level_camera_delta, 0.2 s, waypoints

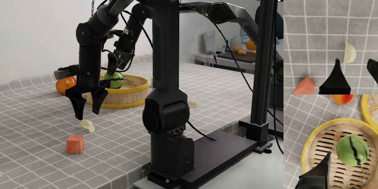R -90 293 1309, -39 92 10, 31 3 95, 93. L -151 347 996, -10 99 9, 68 0 74, 54. Camera 401, 0 28 96, 100 0 0

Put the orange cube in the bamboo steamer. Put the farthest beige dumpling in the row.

R537477503499512504497 L501474462501482502507
